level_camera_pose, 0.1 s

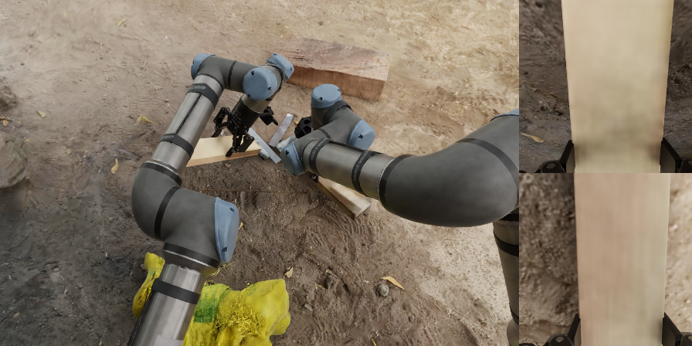R 182 996 556, 10 98 -18, 82 2 58, 67. L -138 929 620, -59 72 -36, 59 8 -81, 74. Camera 1056, -2 87 49, 100 2 0
R546749389510598482582502558067 L465732405441572464559508419074

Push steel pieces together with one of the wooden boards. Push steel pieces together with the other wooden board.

R545750391511598482581502559027 L467733405440572465557508418033
